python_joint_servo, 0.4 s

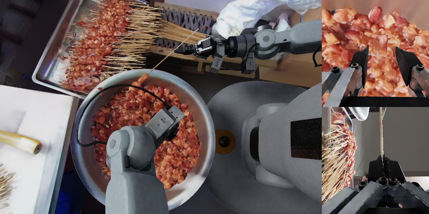R joints -118 68 40 123 -71 6 27, 328 -266 447, 98 18 0, 0 0 100, 2. L joints 143 66 -90 -99 -42 10 50, 314 -53 367, -32 -35 -88, -74 67 0, 35. Camera 350 40 1076, 2 -18 -98, -99 -10 0
right.servo_j([-2.064, 1.184, 0.703, 2.145, -1.241, 0.099, 0.465])
right.gripper.move(0.002)
left.servo_j([2.487, 1.146, -1.571, -1.722, -0.725, 0.183, 0.876])
left.gripper.move(0.035)

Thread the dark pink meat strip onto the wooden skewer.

right.gripper.move(0.000)
left.servo_j([2.524, 1.169, -1.560, -1.702, -0.710, 0.182, 0.847])
left.gripper.move(0.030)
